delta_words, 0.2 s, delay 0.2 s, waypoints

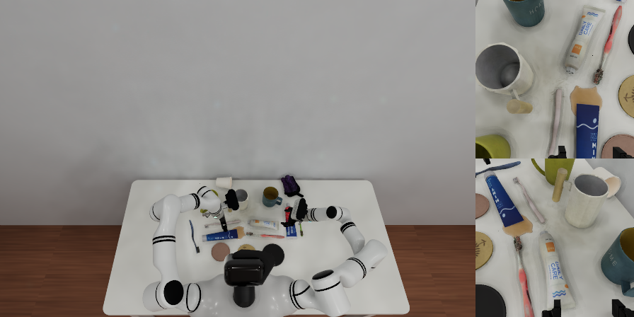R 251 1352 582, -50 82 30, 34 -13 93, 62. L -54 1326 544, 8 99 11, 24 9 -97, 62. Camera 1469, 1 82 57, 100 -1 0

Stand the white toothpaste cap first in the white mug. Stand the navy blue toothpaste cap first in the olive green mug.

R left 10 down 6 near 7 tipnear 4 ccw 6 tipright 5 L right 1 down 16 near 17 tipnear 1 cw 2 tipleft 7
